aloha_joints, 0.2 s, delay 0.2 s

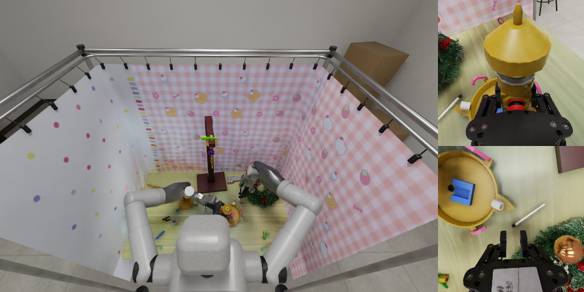R joints 109 41 -125 -85 50 32 58, 449 -179 111, -5 26 -96, 99 -9 -8, 19. L joints -90 26 127 -85 -69 -30 -43, 330 -76 121, -32 -89 -34, -91 38 -15, 36. Camera -113 -31 1173, 69 0 -72, 0 -100 1
[-1.576, 0.460, 2.225, -1.484, -1.201, -0.526, -0.742, 0.51, 1.902, 0.724, -2.188, -1.482, 0.876, 0.550, 1.017, 0.27]

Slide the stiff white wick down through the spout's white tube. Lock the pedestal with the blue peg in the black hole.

[-1.503, 0.432, 2.191, -1.427, -1.263, -0.508, -0.806, 0.35, 1.904, 0.723, -2.189, -1.482, 0.878, 0.549, 1.016, 0.29]
